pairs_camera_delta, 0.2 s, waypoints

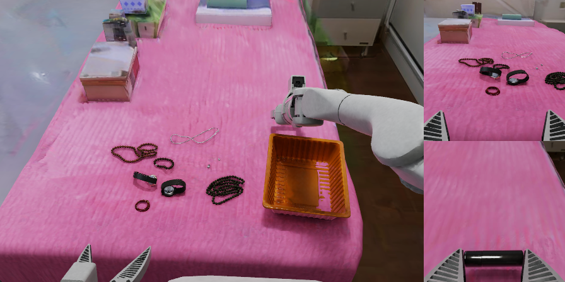R 234 -80 1167, 5 0 100, 100 3 -5, 72. L -197 234 777, 8 -35 93, 100 1 -8, 119. Camera 805, -2 -73 -69

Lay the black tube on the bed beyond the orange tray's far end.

R: position x=+0 y=+7 z=+8 rotation rx=+0.3 ry=+0.0 rz=-0.1 grip=-5
